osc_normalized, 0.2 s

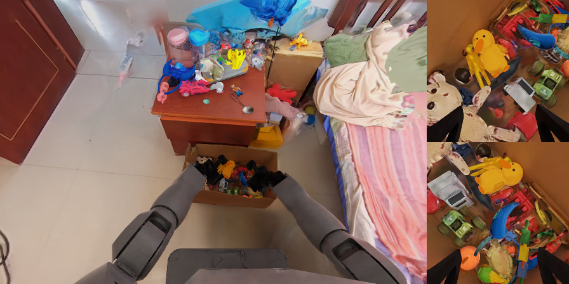R 508 -137 217, 37 37 -85, 71 -70 1, 74. L 539 40 213, 30 -43 -85, -82 -58 0, 71. Base. Camera 161 60 1244, 47 0 -88, 0 -100 0

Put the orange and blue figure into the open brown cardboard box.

[0.007, 0.028, 0.053, -0.001, 0.018, -0.007, -0.31, 0.016, -0.017, 0.043, 0.012, 0.003, 0.009, -0.59, 0.000, 0.000, 0.000]
